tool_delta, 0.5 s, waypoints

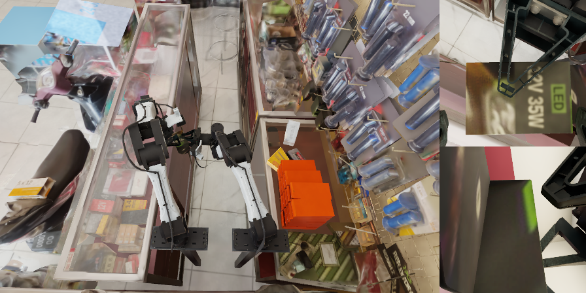R -164 969 612, -100 1 5, 0 -99 14, 21. L -195 934 604, 44 89 10, 43 -11 -89, 98. Camera 1119, 1 86 51, 100 -2 0

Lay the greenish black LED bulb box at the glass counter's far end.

R501500501500501500486 L496504526498500498501
